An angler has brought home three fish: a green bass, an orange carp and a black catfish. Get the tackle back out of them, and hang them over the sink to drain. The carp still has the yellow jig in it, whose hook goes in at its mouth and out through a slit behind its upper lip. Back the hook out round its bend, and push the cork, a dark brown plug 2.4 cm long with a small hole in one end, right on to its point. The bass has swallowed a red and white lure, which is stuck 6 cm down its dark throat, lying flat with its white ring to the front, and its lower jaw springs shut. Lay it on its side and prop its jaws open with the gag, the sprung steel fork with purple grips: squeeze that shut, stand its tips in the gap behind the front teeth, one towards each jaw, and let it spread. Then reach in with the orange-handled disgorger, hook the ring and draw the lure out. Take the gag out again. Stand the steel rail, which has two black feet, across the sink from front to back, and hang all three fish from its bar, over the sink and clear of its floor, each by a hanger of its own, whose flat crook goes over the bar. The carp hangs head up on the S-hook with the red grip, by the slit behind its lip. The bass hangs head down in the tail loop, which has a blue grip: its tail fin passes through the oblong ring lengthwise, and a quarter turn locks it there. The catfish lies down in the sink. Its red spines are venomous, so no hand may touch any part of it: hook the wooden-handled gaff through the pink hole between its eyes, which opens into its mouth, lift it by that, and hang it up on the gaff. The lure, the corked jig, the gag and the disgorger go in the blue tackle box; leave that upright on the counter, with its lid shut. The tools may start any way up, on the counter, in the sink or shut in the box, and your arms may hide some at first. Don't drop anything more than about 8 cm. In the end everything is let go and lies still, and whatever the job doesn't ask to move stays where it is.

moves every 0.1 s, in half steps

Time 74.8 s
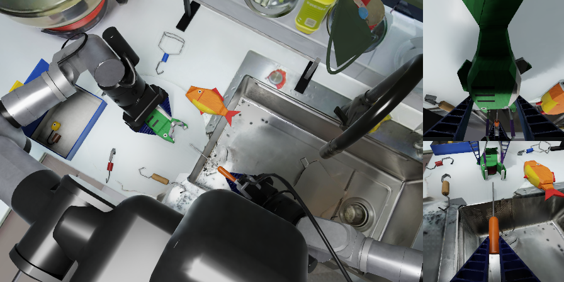C580 R512750276434552554563500577016e606669217 L468750311533591474562499578065e394679288

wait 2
R490498509
R478498516
R472500520
R474502519e487518520
R474502519e486520516
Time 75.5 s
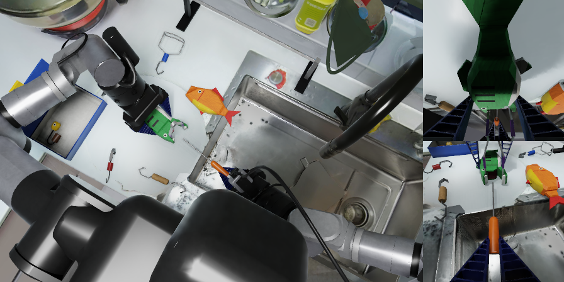C580 R507750280434552554563500577016e603671223 L468750311533591474562499578065e394679288

R471498522
R473498522
R473498524502498499490
R475498521
R477498521e485518514
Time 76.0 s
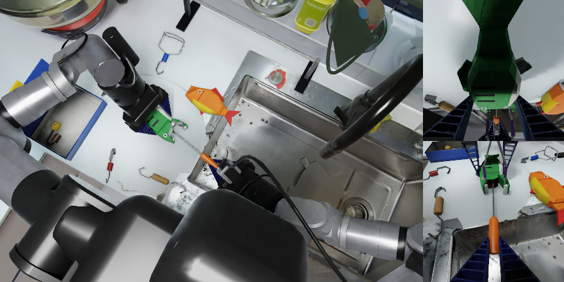C580 R500749285433552554563500578016e599673230 L468750311533591474562499578065e394679288

R477498521e485520512
R475498521
R477498521
R477498521
R480500518
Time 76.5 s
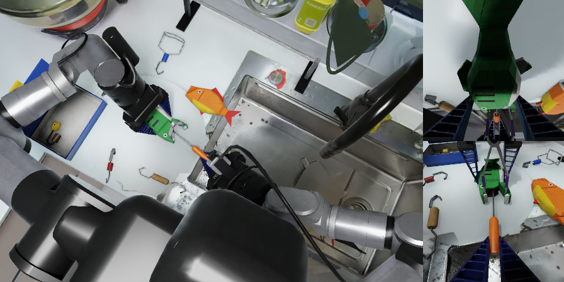C580 R494749290433552554563500578016e595676235 L468750311533591474562499578065e394679288

R481500515
R483500515
R483498515e489514505
R491500511e493514498
R493500506
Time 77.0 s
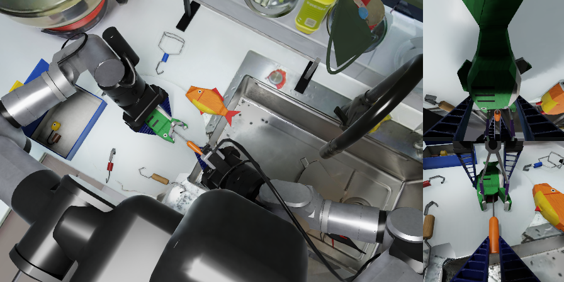C580 R491749293434552554563500578016e592678237 L468750311533591474562499578065e394679288

R494500502
R494500502
R495500504
R497502503
R497506503
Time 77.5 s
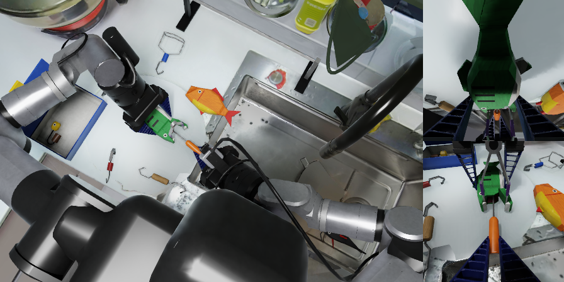C580 R490749294434552554563500578016e591678237 L468750311533591474562499578065e394679288

R498508501
R498508501
R498508501
R496506501e497516490
R496504499e500514492
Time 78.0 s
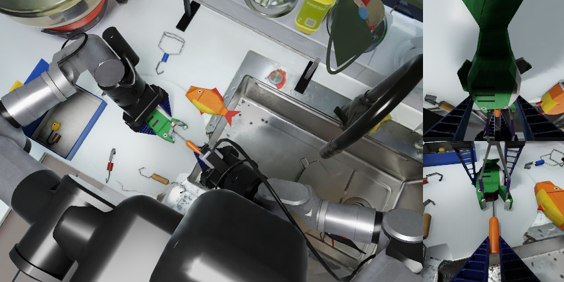C580 R490751294434552554563500578016e591680236 L468750311533591474562499578065e394679288

hold
hold
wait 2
R503500495
R508500492
R512500491
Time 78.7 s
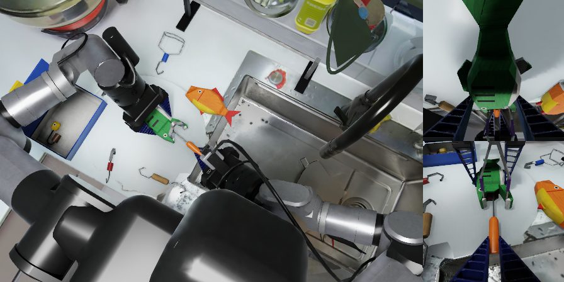C580 R491751293433551554563500578016e592681235 L468750311533591474562499578065e394679288

R514500490
R521500484
R525502479
R529504476e521502463
R529504476e521502461
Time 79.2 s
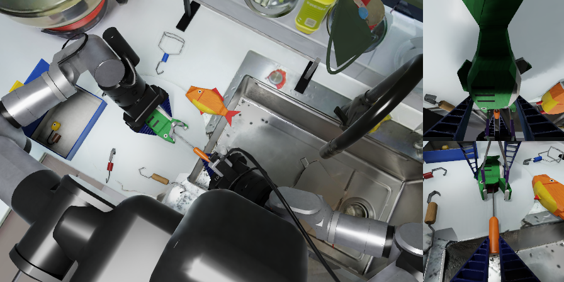C580 R496751289433551554563500578016e596680229 L468750310534591474562499578065e394679288

R527500478
R527500478
R528500480
R528502480
R528504482
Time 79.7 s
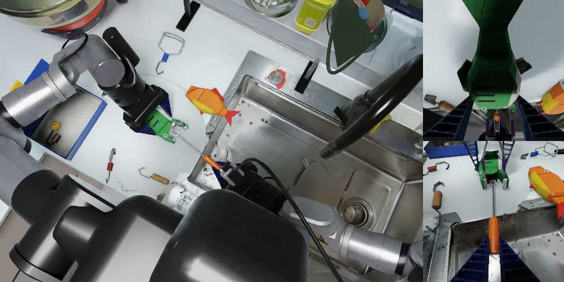C580 R503752283433551554563500578016e601679221 L468750310533591474562499578065e394679288

R528504482499500496490
R528502482
R527502478
R529502476
R527500478
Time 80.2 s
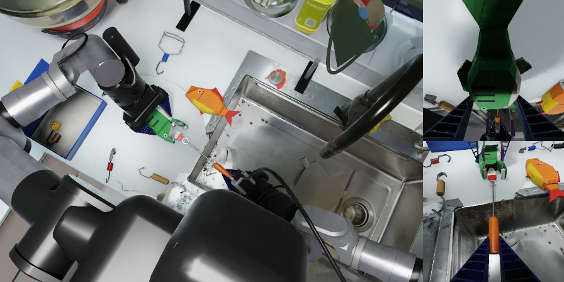C580 R510752278434553554563500578016e605676214 L468750311533591474562499578065e394679288

R528500480
R528498480
R527498478
R525498479
R512496491
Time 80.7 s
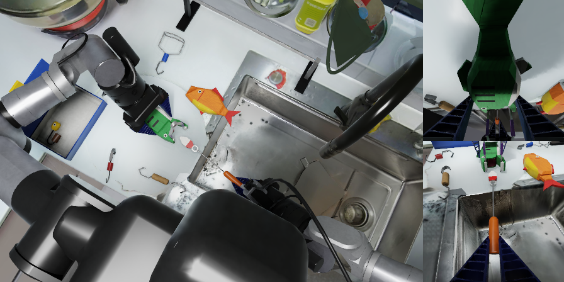C580 R516752273434553553563500578016e607673206 L468750311533591474562499578065e394679288

R499492502
R501478502
R506466492
R514478490
R513492488
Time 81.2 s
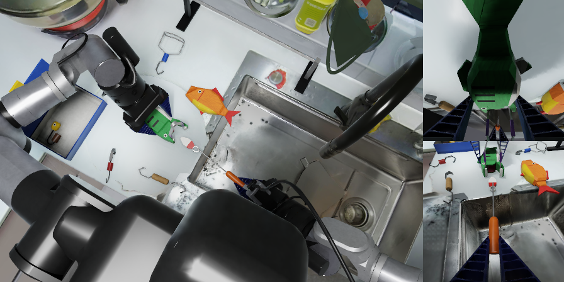C580 R518747272434553554563499578016e609668205 L468750311533591474562499578065e394679288

R511498489
R511498493
R509498494
R511498493
R511496493
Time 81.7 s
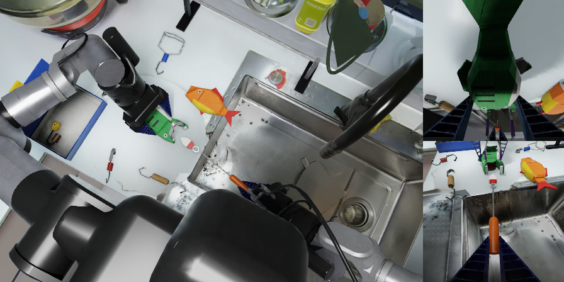C580 R520747270434553553563500578016e609667202 L468750311533591474562499578065e394679288

R507498496
hold
hold
hold
hold
L500500500500500500516
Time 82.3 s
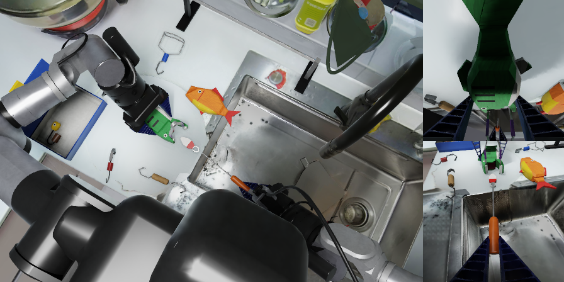C580 R521747269434553554563500578016e609666201 L468750311533591474562499578067e394679288

L500500500500500500516
L501498498498500501510
hold
hold
hold
L505472496
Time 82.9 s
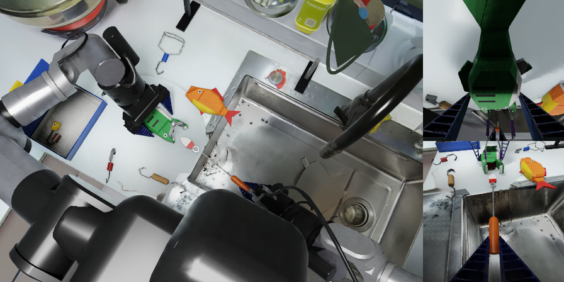C580 R521747269434553554563499578016e609666201 L467750311533591474562500578079e394679288

L505448496499500496500
L518438497497498490500
L525444491491496488500
L532448487489498484500
L537448490489496482500
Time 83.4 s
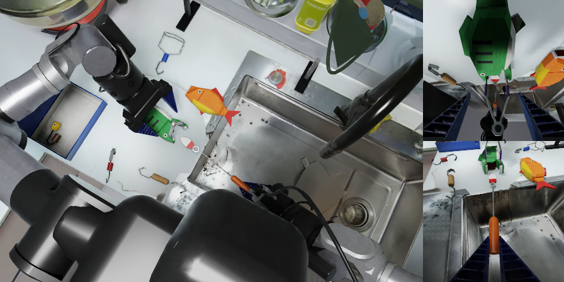C580 R521747269434553554563499578016e609666201 L473735308542585468560500580079e393675289

L521470494493498489500
L507492502
hold
hold
hold
hold
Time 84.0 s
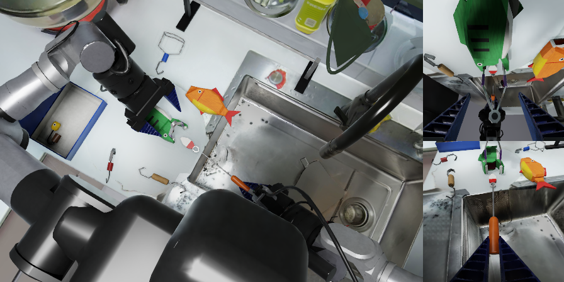C580 R521747269434553554563499578016e609666201 L475732307545583467560500580079e394676290

L509514494499510498478
L515526488498520499478
L515524488498518499489
L513518494499512498500
L507512496499508498500
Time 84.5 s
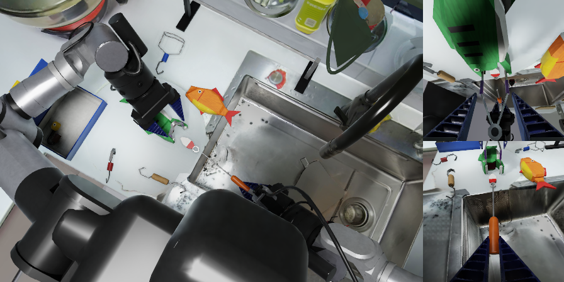C580 R521747269434553554563499578016e609666201 L478737305542582460570500572058e399680292

L503508497
L502504499500502500490
L502502499500502500490
L500500500500500500494
hold
